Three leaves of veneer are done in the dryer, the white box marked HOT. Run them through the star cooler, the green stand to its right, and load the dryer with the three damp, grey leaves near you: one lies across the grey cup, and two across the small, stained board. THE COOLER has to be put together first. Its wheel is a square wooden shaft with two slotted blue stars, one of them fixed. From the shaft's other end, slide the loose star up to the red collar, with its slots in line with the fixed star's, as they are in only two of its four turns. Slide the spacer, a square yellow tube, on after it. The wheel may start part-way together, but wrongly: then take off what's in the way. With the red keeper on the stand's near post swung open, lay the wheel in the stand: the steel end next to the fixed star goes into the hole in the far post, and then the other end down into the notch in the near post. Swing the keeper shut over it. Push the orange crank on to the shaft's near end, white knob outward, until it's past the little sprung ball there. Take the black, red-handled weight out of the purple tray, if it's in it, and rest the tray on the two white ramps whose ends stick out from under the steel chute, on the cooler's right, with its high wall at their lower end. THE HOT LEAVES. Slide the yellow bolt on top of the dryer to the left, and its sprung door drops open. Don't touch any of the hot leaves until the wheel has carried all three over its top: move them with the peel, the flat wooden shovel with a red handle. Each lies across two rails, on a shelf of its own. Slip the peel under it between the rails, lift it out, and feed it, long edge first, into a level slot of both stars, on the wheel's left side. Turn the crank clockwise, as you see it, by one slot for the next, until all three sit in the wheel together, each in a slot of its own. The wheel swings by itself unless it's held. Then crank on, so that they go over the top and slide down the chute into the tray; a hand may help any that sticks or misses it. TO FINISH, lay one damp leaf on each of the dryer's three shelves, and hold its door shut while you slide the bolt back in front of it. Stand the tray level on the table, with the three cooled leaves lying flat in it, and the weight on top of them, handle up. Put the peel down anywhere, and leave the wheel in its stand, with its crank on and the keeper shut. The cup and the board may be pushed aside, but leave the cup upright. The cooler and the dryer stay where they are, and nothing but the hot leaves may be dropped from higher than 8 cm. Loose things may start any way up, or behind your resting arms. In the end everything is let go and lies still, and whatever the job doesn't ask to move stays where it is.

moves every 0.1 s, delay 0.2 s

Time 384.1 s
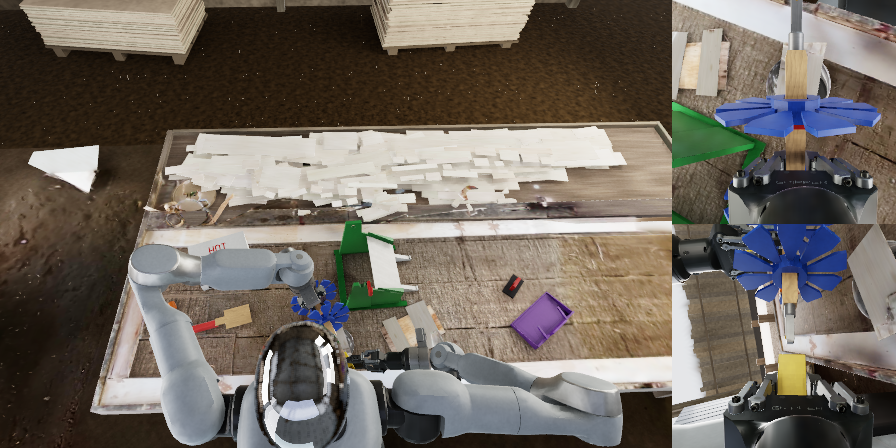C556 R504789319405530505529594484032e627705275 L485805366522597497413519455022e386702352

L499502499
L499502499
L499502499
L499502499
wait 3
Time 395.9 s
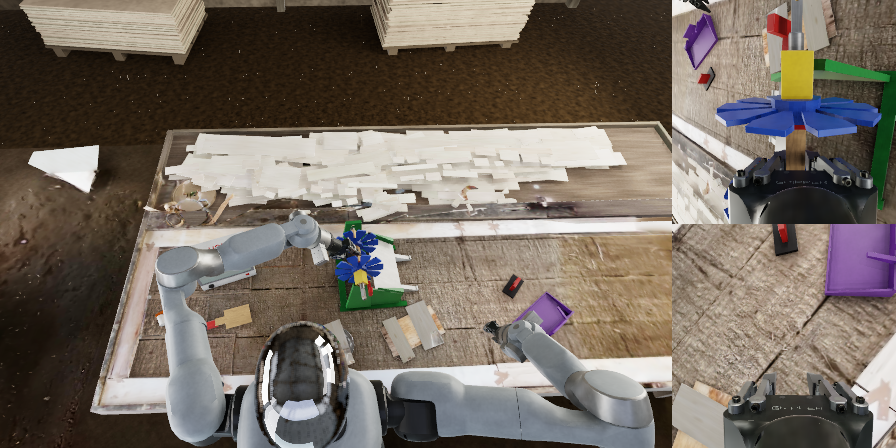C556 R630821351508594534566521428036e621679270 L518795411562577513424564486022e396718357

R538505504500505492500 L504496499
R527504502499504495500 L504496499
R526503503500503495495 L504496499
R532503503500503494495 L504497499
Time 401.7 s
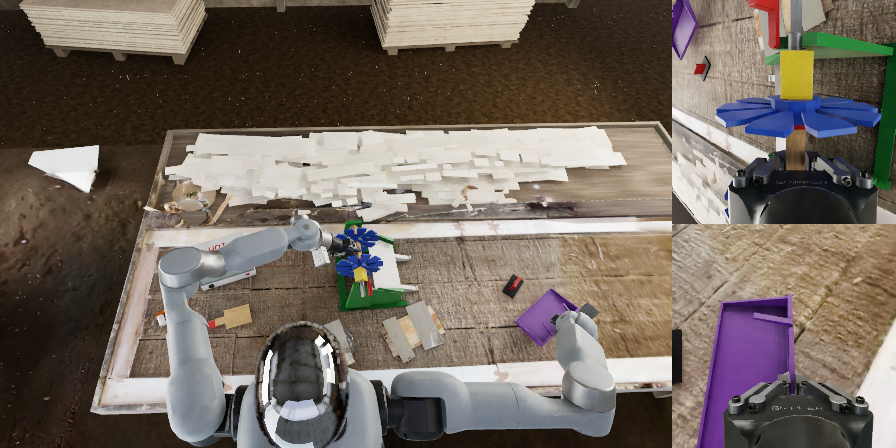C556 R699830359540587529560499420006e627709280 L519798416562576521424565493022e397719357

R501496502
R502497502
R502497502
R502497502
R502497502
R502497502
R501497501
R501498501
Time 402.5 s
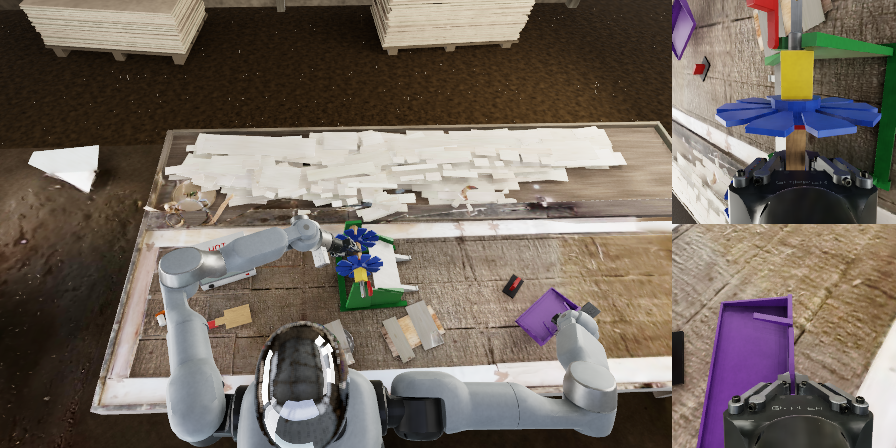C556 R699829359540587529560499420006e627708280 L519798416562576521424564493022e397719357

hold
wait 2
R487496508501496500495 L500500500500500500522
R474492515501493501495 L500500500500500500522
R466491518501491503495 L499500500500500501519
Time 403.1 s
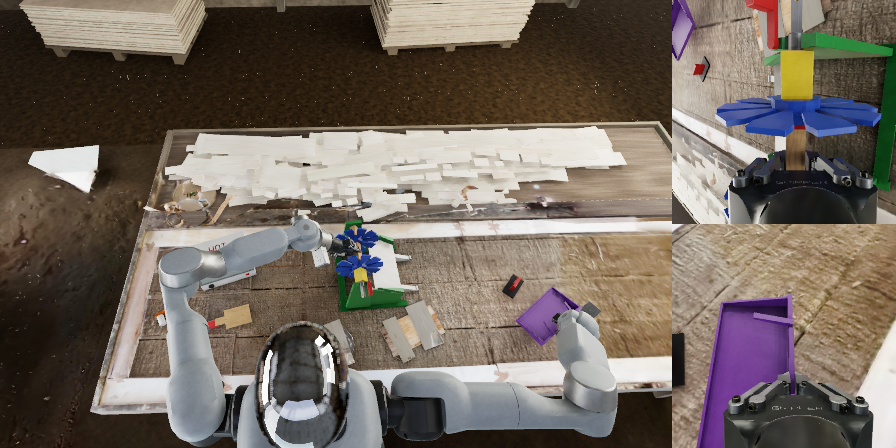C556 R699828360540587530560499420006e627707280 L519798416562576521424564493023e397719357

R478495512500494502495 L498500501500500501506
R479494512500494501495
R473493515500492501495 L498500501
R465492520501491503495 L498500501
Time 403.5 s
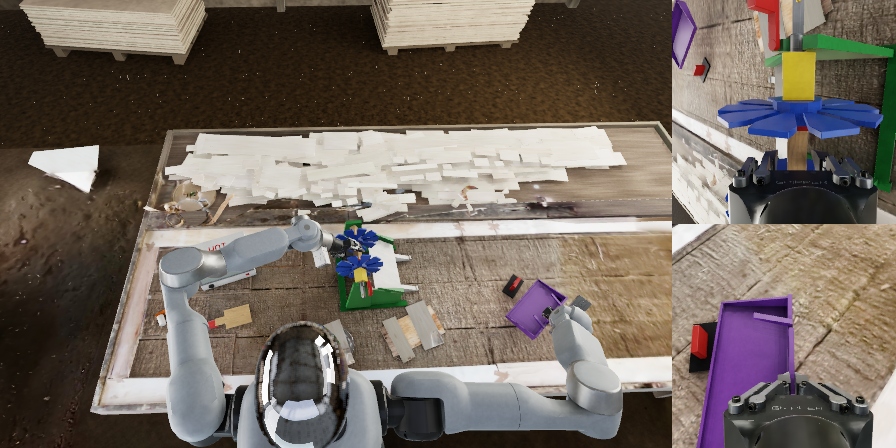C556 R689825365536587534567501426006e627704279 L519798416562576520424564493042e397719357

R478495512501494502495 L498500501
R479496512501494502495 L498500501
R474496514501493501495 L498500501
R465496520501491502495 L498500501
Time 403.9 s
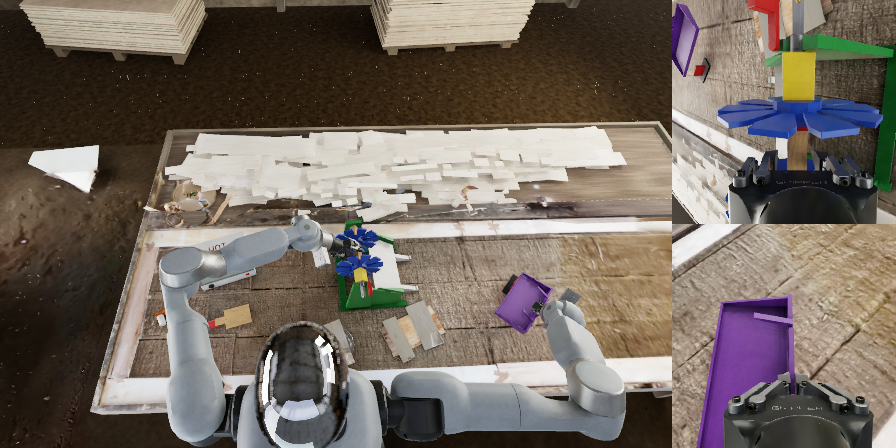C556 R679823371530588538574503433006e626702278 L519798416562576520424564493042e397719357

R476497513501494502495 L498500501
R477497513501494502495 L498501501
R472498515501492502495
R464498521501491503495
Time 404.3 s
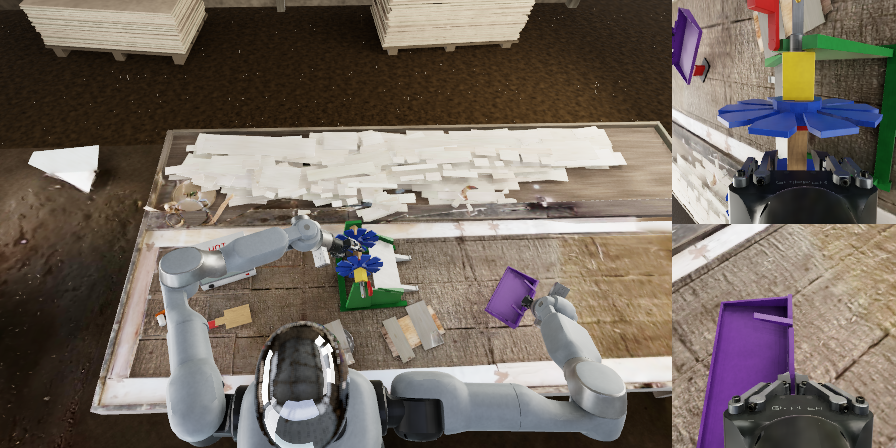C556 R670821376525588541580506441006e626701278 L519798416562576520424564493042e397719357

R476500513501494502495
R475500513501494502495e500501504
R472500515501492502495
R464500519501491503495
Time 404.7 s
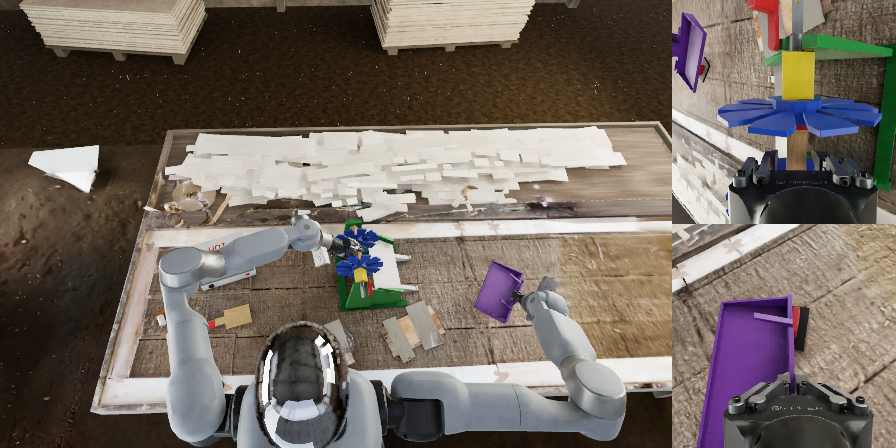C556 R660820382518588545586508449006e627702278 L519798416562576520424564493042e397719357

R476502511500494502495
R475501513500494502495
R471500516501492502495
R463500521502491503495
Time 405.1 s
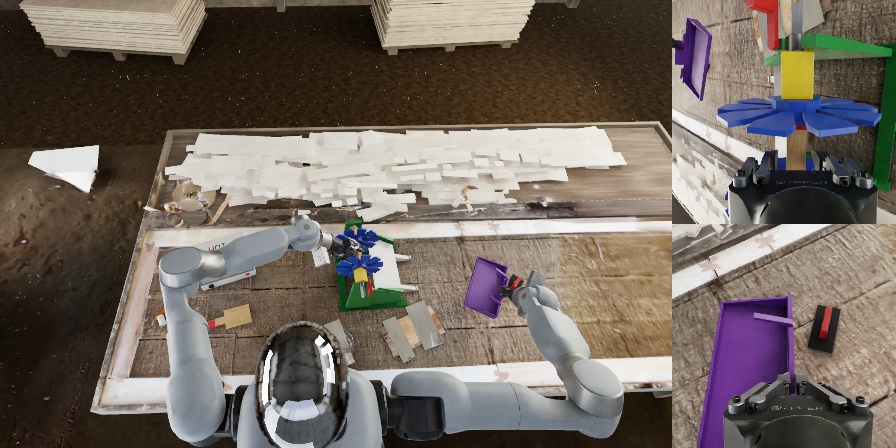C556 R650820387512588547590510458006e627705279 L519798416562576520424564493042e397719357

R475501513501494502495
R475500514501494502495
R471500516501492502495
R462500521501491504495
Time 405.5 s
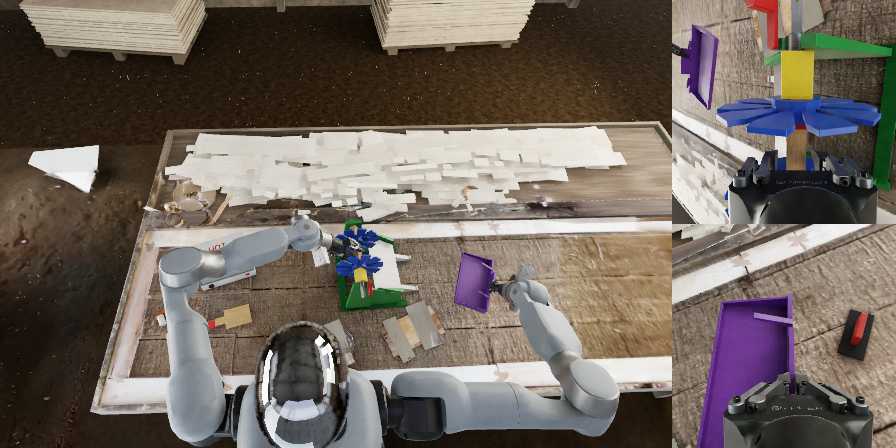C556 R640820393505587548594512467006e627709280 L519798416562576520424564493042e397719357

R475500513501495503495
R476499514502495502495
R472500516501492502495
R461500521501490503495
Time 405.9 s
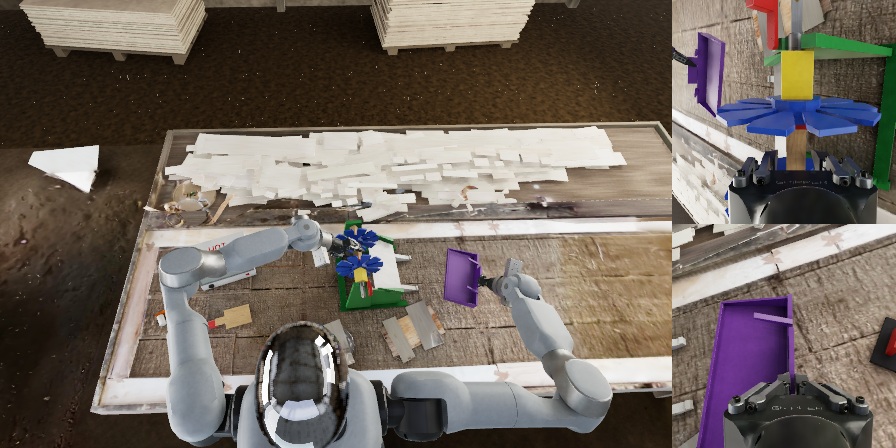C556 R631820399499587549596515476006e627715282 L519798416562576520424564493042e397719357

R475499515501494502495
R476499514501495502495
R472501516501493502495
R463501521502491504495
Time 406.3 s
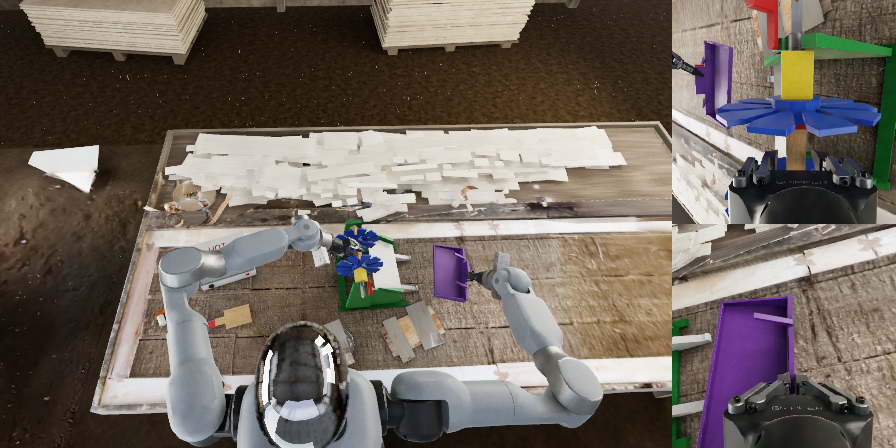C556 R620821405492586550598517487006e626722285 L519798416562576520424564493042e397719357

R477500513501494502495
R479502512501494502495
R473505515501492502495
R464507518500491503495
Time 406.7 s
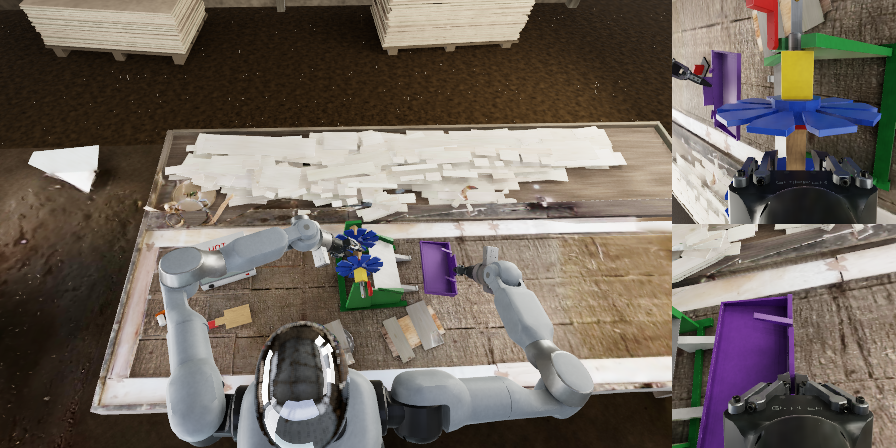C556 R610821411484585550598520497006e625726290 L519798416562576520424564493042e397719357

R476504512500495502495
R486510508500497501495
R489518505500498501495
R485521504500497502495
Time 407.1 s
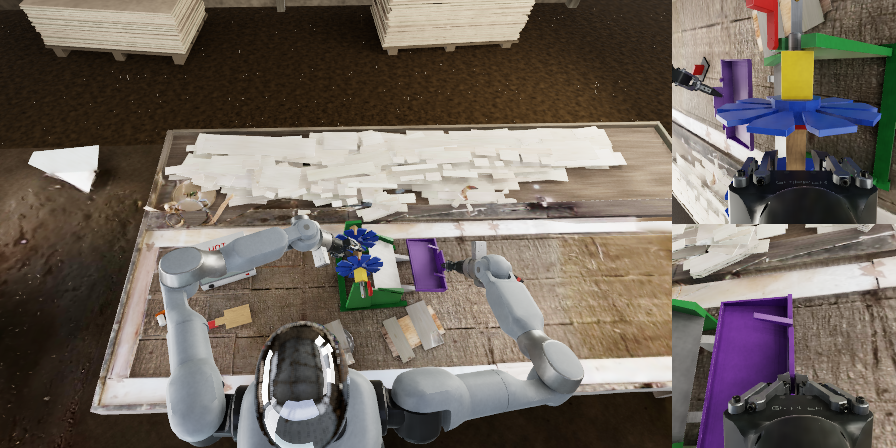C556 R601823416478584549597522506006e623728296 L519798416562576520424564493042e397719357

R487518502
R493512501e499499507
R492509500e499496507
R493507500500499501495
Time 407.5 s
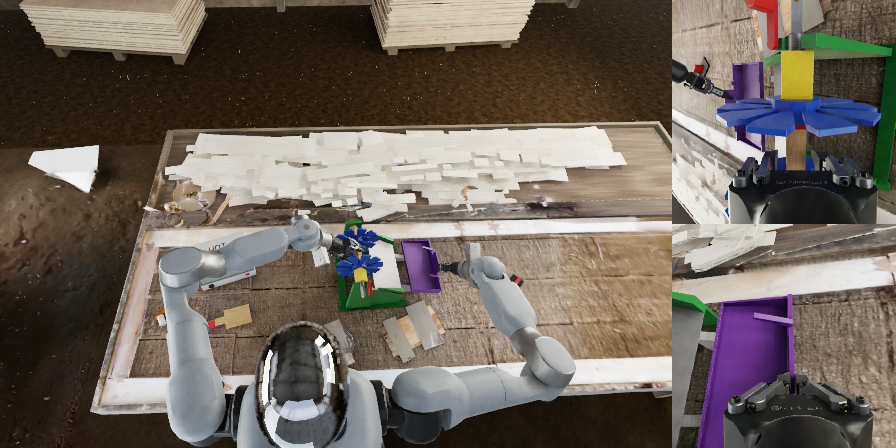C556 R597829417476584548597523508006e622731299 L519798416562576520424564493042e397719357

R493507499
R493507499
R493507499500500502495
R493506499
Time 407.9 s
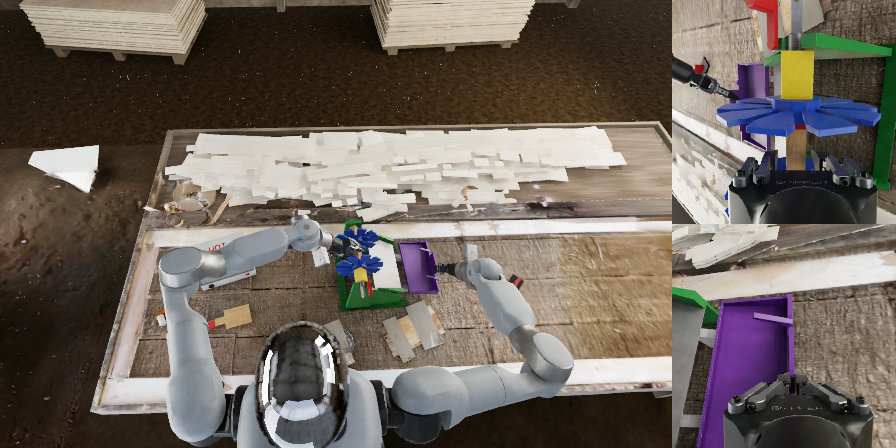C556 R595832417475584548597524509006e622731301 L519798416562576520424564493042e397719357

R494507498e500496506
R494506499e500494507
R497503499
hold
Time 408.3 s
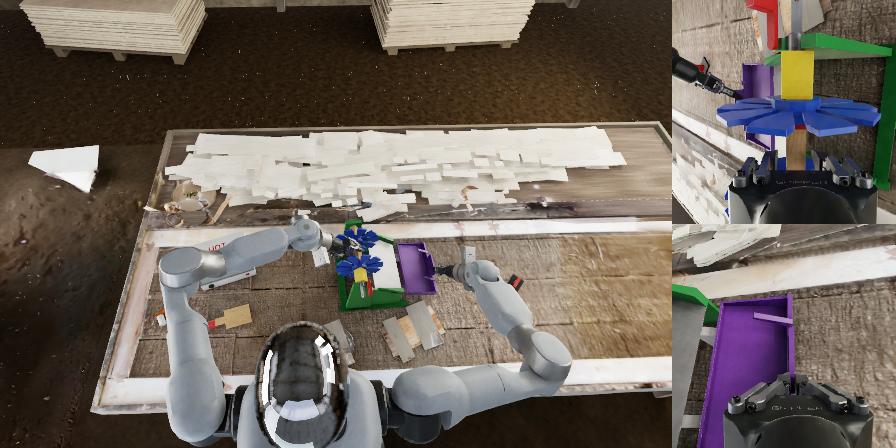C556 R593834417473583549596526509006e622731302 L519798416562576520424564493042e397719357

hold
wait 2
R493501500499500503495 L491488497
R488503499499500505495 L482477494
R487504499499500505495 L482472495
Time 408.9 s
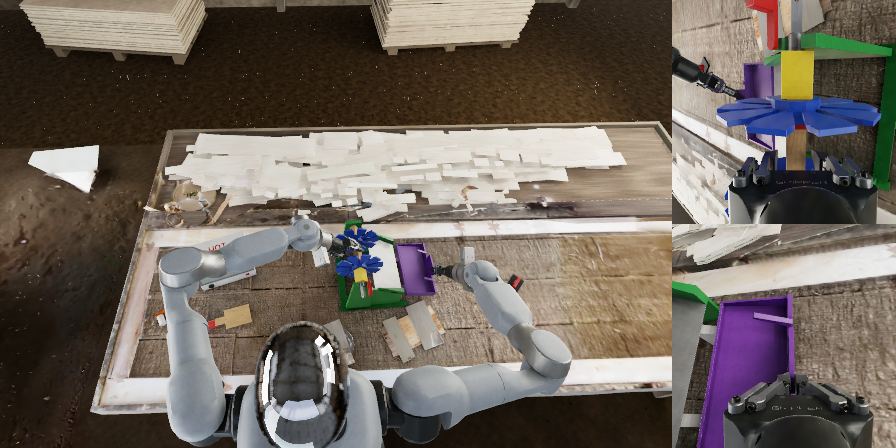C556 R593835417473583548596526509006e622730303 L518798416562576520423564493042e396719356

R487504497499500505495 L485470492
R487503497499500505495 L482471490
R488502498500500504495 L483471493e480494489
R488501499 L489470491500501501500e486494492
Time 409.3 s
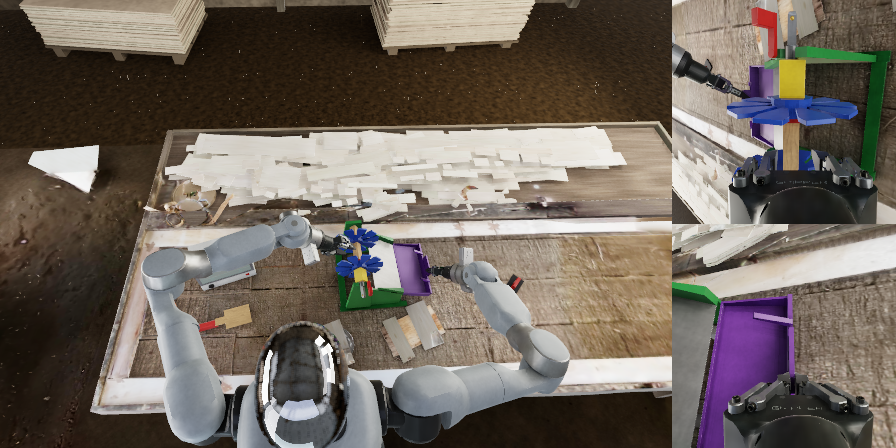C556 R588835416467582547594533508006e621731303 L510789413561576520423564493042e388714353

R486499499500500502495e500494504 L493467487
R486498499e500493505 L494465487500501501500
R489497499499499502495 L504469484499502504489
R490498498 L516475478498503507489
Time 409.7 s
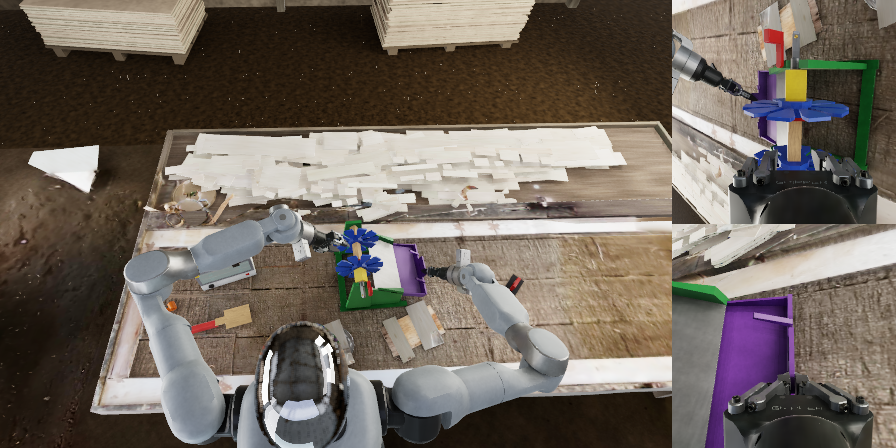C556 R584836416465581548593536507006e621731304 L505779410561577519423563492042e383711350

R489499498500500502495 L523475475498503508491
R491502499500500503495 L523489474498503508485
R496505499499499504495 L524502474498503509487e530497515
R500506500499500504495 L524510471497504510491e533501515
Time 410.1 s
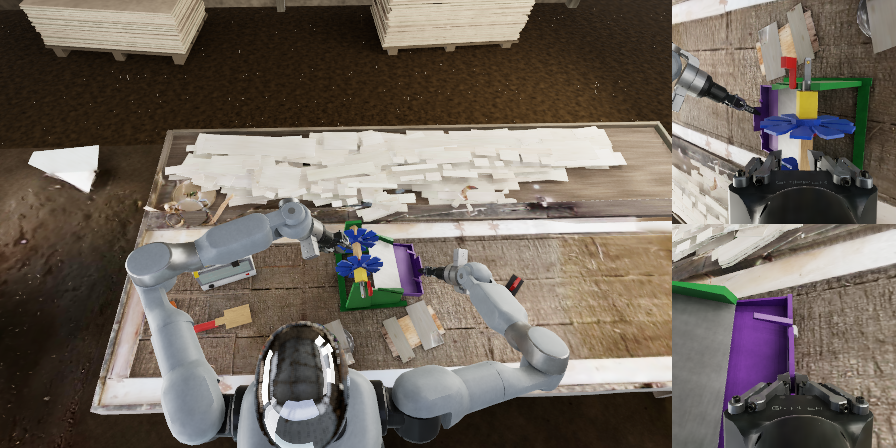C556 R580835416463580547592539507006e621730305 L509768401553583515416554492030e388703353

R500506500 L518505480498503505500
R499504499500500501523e500496505 L516508483498502505490
R497502499500499500523e500494505 L518513480497501508490
R499501499500499500518 L523515474497503509493
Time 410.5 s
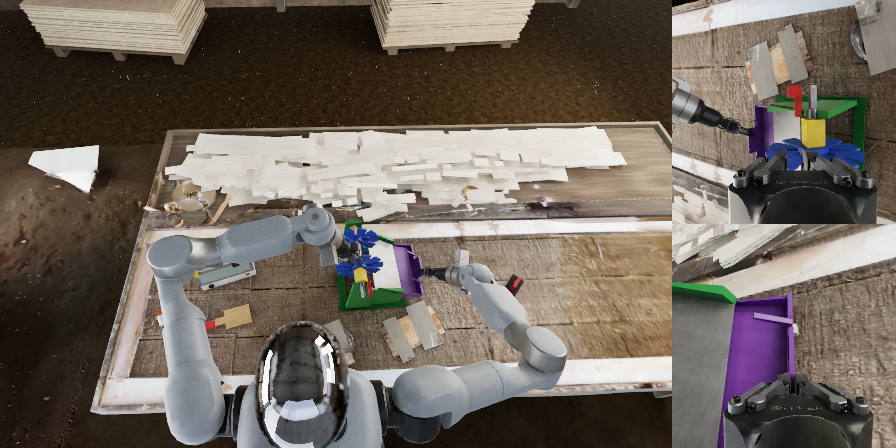C556 R580836416460578547590542507007e621730305 L516771392544589510411545494018e400702358

R500502498499500500506 L515510484498502506500
R500503497 L512508487498501505491
R500502498 L511508488499501505491
R499502498 L512507487499502504500
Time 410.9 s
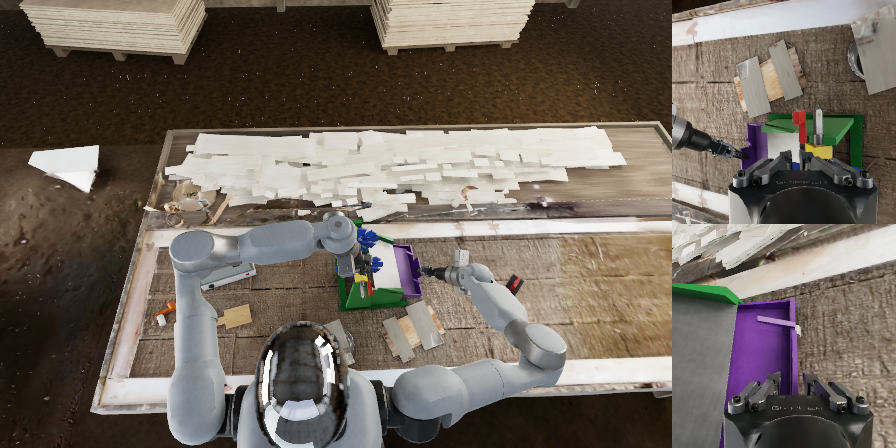C556 R580836416459578547590543508027e621729306 L523776384536593506407536495010e410701361

R499502498 L508506491499501503500
R499502498 L506504493499500503500
R499502498e500494504 L506504493e512491501
R499502498e500493505 L505503494499501502500e511489500
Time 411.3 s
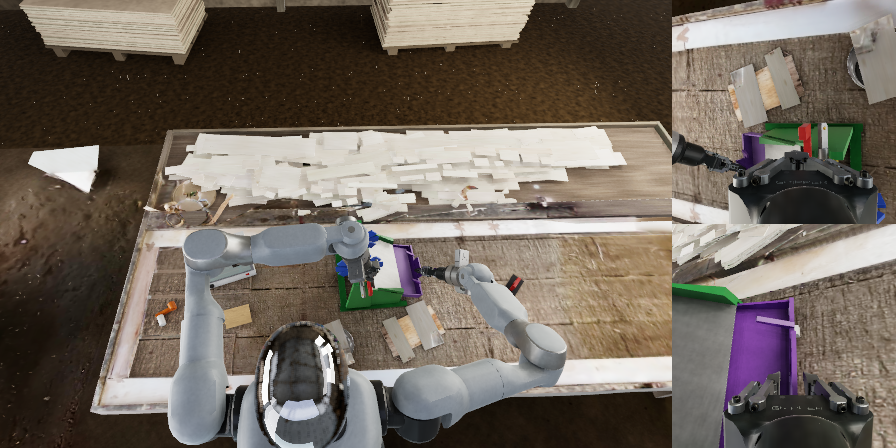C556 R580836416459578547590542507027e621729307 L527779380530595503405530496000e417701363

L504501497
L504501497500500502500
L504502496
L504502496500501502500
